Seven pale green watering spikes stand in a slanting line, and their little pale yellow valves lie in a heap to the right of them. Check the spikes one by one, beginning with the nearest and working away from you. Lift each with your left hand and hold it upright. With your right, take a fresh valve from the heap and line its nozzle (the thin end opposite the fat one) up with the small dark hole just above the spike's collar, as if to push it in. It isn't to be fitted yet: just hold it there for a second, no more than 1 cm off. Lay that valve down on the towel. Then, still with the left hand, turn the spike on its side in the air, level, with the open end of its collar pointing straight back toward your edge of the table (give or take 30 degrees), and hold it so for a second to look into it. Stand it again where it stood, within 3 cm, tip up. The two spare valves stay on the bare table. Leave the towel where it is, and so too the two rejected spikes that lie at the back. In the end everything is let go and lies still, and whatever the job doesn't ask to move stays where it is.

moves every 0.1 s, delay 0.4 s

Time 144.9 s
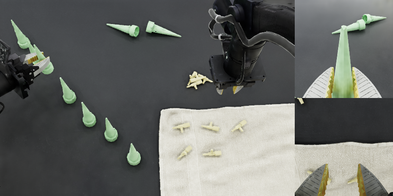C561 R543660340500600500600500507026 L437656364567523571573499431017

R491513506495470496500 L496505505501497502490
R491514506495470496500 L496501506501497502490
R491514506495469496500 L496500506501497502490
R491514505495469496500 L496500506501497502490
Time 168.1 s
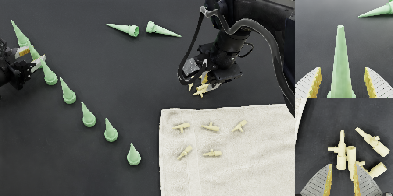C561 R534674351484598492465502593019 L427669377565525572575498433041

R500505500
R500507501
R500506501
R500506498
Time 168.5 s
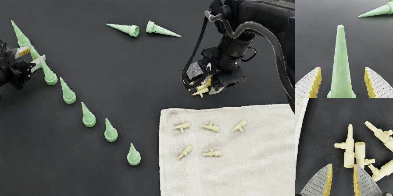C561 R536676350484598492465502594019 L427669377565525572575498433041

R501507497
R501507497
R501505498
R500503499
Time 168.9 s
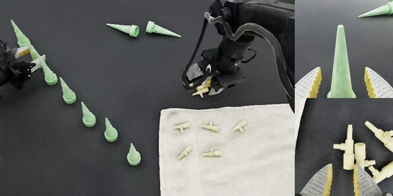C561 R536677350484598493465501594019 L427669377565525572575498433041

R500503500
R500502500
hold
hold
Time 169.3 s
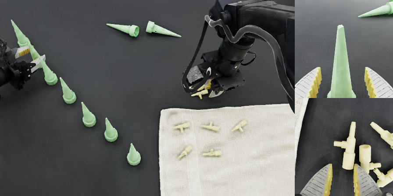C561 R536678349484598492465502594019 L427669377565525572575498433041

hold
hold
R500501500500503500500
R499501500500506500500
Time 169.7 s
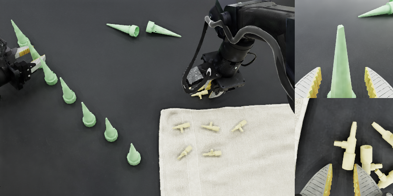C561 R536679349484598492465502594019 L427669377565525572575498433041

R497500499500510500500
R495499498500514500500
R494500498499513500500
R493500497499510500500
R494500498499506500500
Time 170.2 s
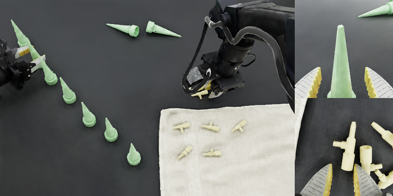C561 R536679349484598493466501594019 L427669377565525572575498433041

R496500498499504499500
R496500498
R496500498
R496500498
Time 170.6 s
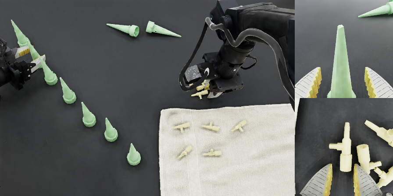C561 R536679349483598495476500597019 L427669377565525572575498433041

R496500498
R497500498
hold
hold
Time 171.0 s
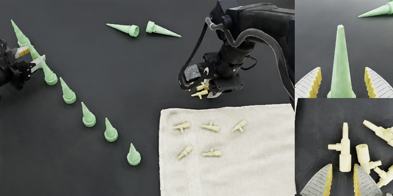C561 R536679349483598495479501598019 L427669377565525572575498433041

hold
R501500500500499500481 L500500500500500500460
R501500500500499500481 L499500501500500500460
R501500500500499500492 L500500500500500500484
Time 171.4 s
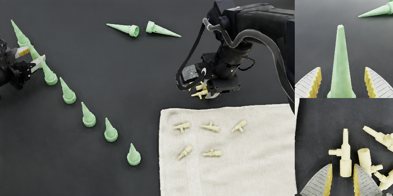C561 R535679349483598495479501598019 L427669377565525572575498433041

R501500500500499500492 L500500501500500500484
R501500500500500500492 L500500501500500500484
L500492500
L499483501
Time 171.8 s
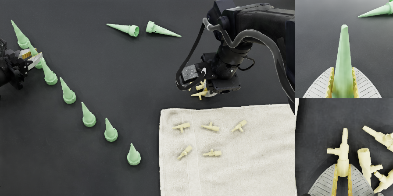C561 R535679349483598495479501598009 L427669377565525572575498433016

R500496501 L500468501
R500493502 L499453501
R500490503 L499442503504501501490
R498475505503501502492 L502432501505504502490
R496460507505503503492 L505427498505507501490
R487455506509507507492 L512430495509510503490
R478459505512511511492 L520435491511512503490
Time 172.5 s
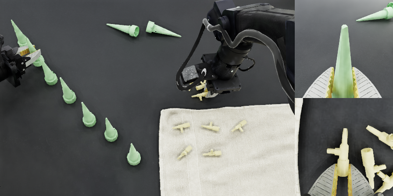C561 R535679348483598494479503598009 L427663377565527571574495433016

R476472498508511512492 L521453490510511503490
R472480489504513516492 L527467486509512502490
R469482487504515519492 L530474482508513502490
R465477485504516523492 L536479477507515502490
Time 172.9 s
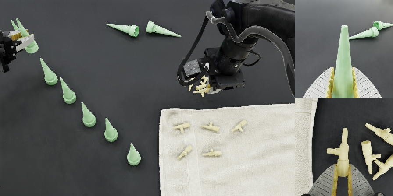C561 R534670347482598499482498598009 L430647375570528566570491430016

R462472485504516525492 L538483473507515502490
R461471484502515527492 L538488471507515501490
R461471482500514528492 L537491471506515501490
R460471481497512529492 L537491471505515500490
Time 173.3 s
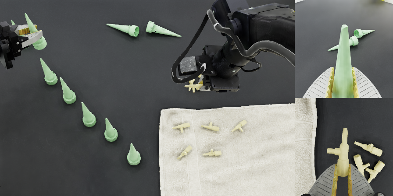C561 R528663345470595511494486599009 L438640371577527558561493421016

R460470480496510530492 L537490471506515500490
R465473482494507527492 L537489470506515500490
R471478483493505523492 L537490470506515500490
R480485489493503516492 L536490470506515500490
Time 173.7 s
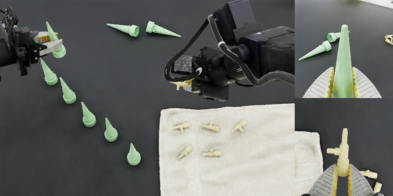C561 R518655341451583525512478597009 L451640363585527545549494413016

R487491492494502511492 L536491470506514500490
R492494495496500507492 L536491471506514499490
R493495496497500505492 L535491471505514499490
R494495497498499505492 L533492472504514499490
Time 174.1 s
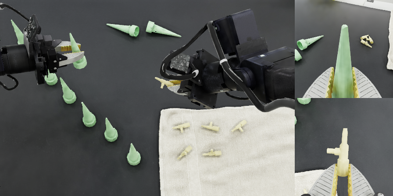C561 R509648337435570529523483596009 L464640355591527532534494406016

R494495497499499504492 L529492474504512499490
R495496498499499503492 L523491479505510499490
R497497499 L519491482504508499490
R498498500 L516491484504507499490
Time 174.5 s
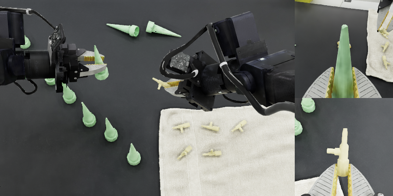C561 R508647335432568527526487596009 L477640346595526518520495402017

L513491486503506498490
L511491488503505498490
L509491489503504498490
L508491489503504499490
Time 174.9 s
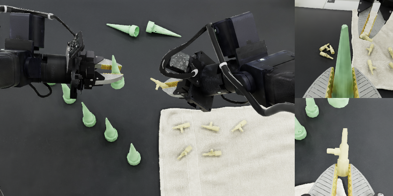C561 R507646335430567526525489596009 L485640341596527508509496401017

L508491490502504499490
L505490493503503499490
L505490494503503498490
L505490494503503498490
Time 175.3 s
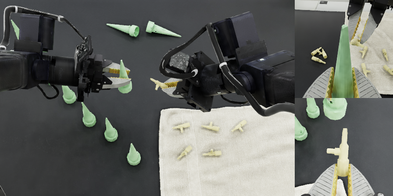C561 R507646335430567526525490596009 L489641338596526504505496400017

L505490494503503498490
L503490496503502499490
L501490497503501499490
L501490498503501499490
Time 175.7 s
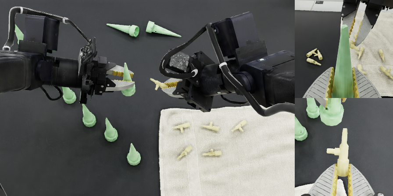C561 R506646334430567526525490596009 L490641337596526502503496400017

L501490498503501499490
L501490498503501499490
L501491498503501499490
L501494499
L500497499
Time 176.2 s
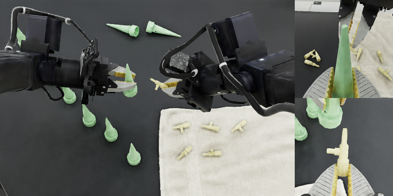C561 R506646335430567526525490596009 L491641336596526500501496400017

hold
hold
hold
hold
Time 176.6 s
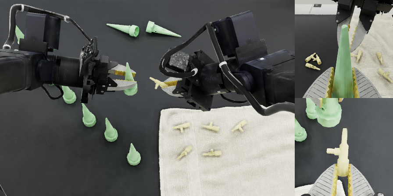C561 R506646335430566526525489596009 L492639336597526500501498400017

R500501499498502499492
R499501497496504497492
R498500495492509494492
R497498494489513491492
R498495495488517489492
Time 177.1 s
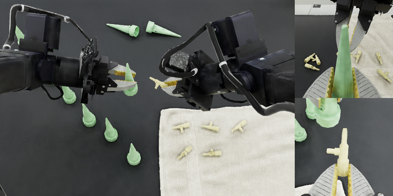C561 R506646335430567526525489596009 L492639335597526500500498400017

R498493497488519488492
R500494497488521488492
R500496498488522487492
R500499497487523487492
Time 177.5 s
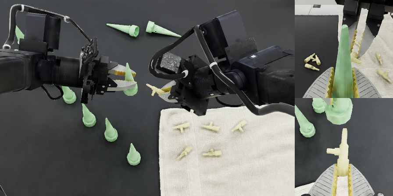C561 R505647331437575521529498596009 L492638335597526500500498400017

R500502498486523486492
R500506496485522486492
R499506496487521487492
R499505499492517491492
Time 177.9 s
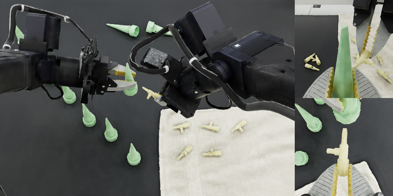C561 R503644327452585519544505590009 L492638335597526500500498400017

R498505504495512494492
R498507506497509495492
R496508505497507496492
R495508504497506496492
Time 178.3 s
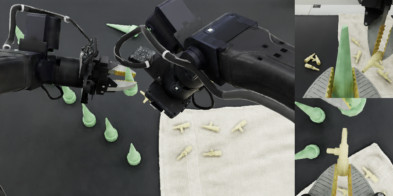C561 R501643323467594512560511579009 L492638335597526500500498400017

R495507504497505496492
R497508504497504497492
R499508503498503497492
R502508502498503497492
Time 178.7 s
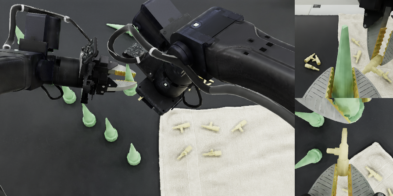C561 R499642324470595512566511574009 L492638335597526500500498400017

R502507501499502497492
R502507501499502498492
R502508501499502498492
R503507500
